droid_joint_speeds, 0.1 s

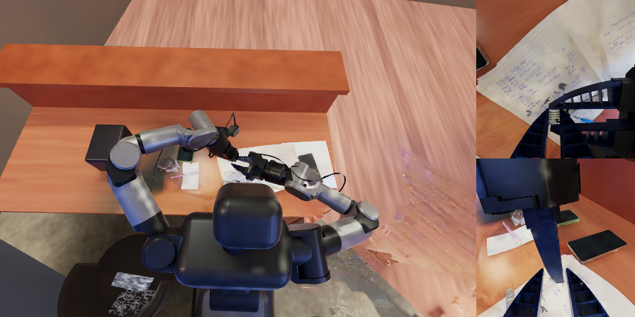R joints -28 -64 34 -132 110 -28 81, 360 4 93, 39 85 -35, 91 -42 0, 27. L joints 64 161 84 -99 -54 -59 -122, 365 15 102, -2 -37 -93, -40 -85 34, 12. Camera -33 -3 1025, 40 -1 -91, 2 -100 1

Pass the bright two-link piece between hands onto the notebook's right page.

[0.02, -0.03, -0.02, -0.03, 0.00, 0.01, 0.01, 0.78, 0.00, 0.00, 0.00, 0.00, 0.00, 0.00, 0.00, 1.00]
